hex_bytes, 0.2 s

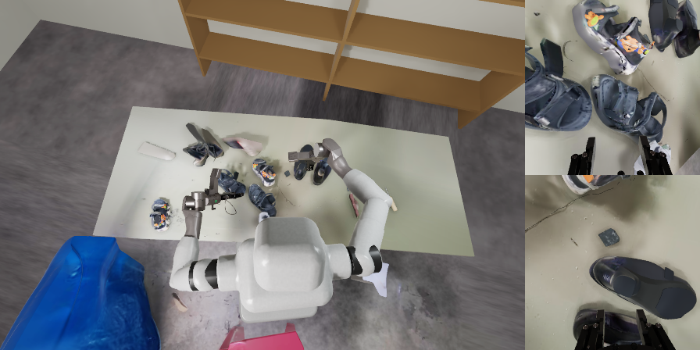R 224 1292 539, -16 98 11, 0 -11 99, 38. L -153 1293 374, 62 71 33, 78 -57 -24, 52. Camera 1435, -1 94 35, 100 2 0

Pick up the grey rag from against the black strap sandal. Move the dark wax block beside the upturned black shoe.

88F7ED82B7B483A9AC7566E08748316F56BA766492
